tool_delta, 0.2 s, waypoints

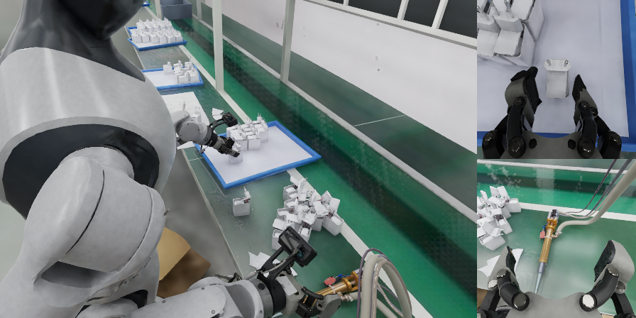R 162 577 397, 82 29 48, 51 -2 -86, 121. L -20 703 1071, 68 64 35, 46 0 -89, 47. Camera 768, 0 57 82, 100 0 0

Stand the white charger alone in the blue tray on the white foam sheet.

L493501512499499500495
